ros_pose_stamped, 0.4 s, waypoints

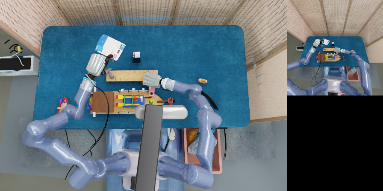R 474 -14 110, 0 2 -100, 4 100 3, 7, tips -31 89 126, -28 121 127, -28 83 92, -42 84 79, -72 98 93. L 501 197 331, 19 -65 -74, 87 -23 43, 30, tips 17 80 124, 14 133 126, 15 85 84, 29 85 71, 58 99 87. Camera 167 9 1422, 17 1 -99, 6 -100 0
right_pose: {position: {x: 0.4744, y: -0.0137, z: 0.1100}, orientation: {x: 0.021, y: 1.000, z: 0.012, w: 0.001}}
right_gripper: {position: 0.0074}
right_thumb: {thumb_x: -0.0307, thumb_y: 0.0894, thumb_z: 0.1262}
right_index: {index_x: -0.0285, index_y: 0.1208, index_z: 0.1274}
right_middle: {middle_x: -0.0278, middle_y: 0.0834, middle_z: 0.0920}
right_ring: {ring_x: -0.0419, ring_y: 0.0840, ring_z: 0.0785}
right_little: {little_x: -0.0718, little_y: 0.0976, little_z: 0.0927}
left_pose: {position: {x: 0.5010, y: 0.1972, z: 0.3314}, orientation: {x: 0.778, y: 0.514, z: -0.107, w: 0.345}}
left_gripper: {position: 0.0302}
left_thumb: {thumb_x: 0.0173, thumb_y: 0.0801, thumb_z: 0.1242}
left_index: {index_x: 0.0145, index_y: 0.1331, index_z: 0.1265}
left_middle: {middle_x: 0.0150, middle_y: 0.0851, middle_z: 0.0844}
left_ring: {ring_x: 0.0291, ring_y: 0.0850, ring_z: 0.0709}
left_little: {little_x: 0.0578, little_y: 0.0988, little_z: 0.0872}

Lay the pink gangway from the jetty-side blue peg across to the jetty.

right_pose: {position: {x: 0.4731, y: -0.0140, z: 0.0985}, orientation: {x: 0.021, y: 1.000, z: 0.013, w: -0.001}}
right_gripper: {position: 0.0000}
right_thumb: {thumb_x: -0.0307, thumb_y: 0.0893, thumb_z: 0.1263}
right_index: {index_x: -0.0284, index_y: 0.1206, index_z: 0.1272}
right_little: {little_x: -0.0716, little_y: 0.0975, little_z: 0.0925}
left_pose: {position: {x: 0.5007, y: 0.1969, z: 0.3313}, orientation: {x: 0.779, y: 0.513, z: -0.107, w: 0.345}}
left_gripper: {position: 0.0339}
left_index: {index_x: 0.0145, index_y: 0.1331, index_z: 0.1264}
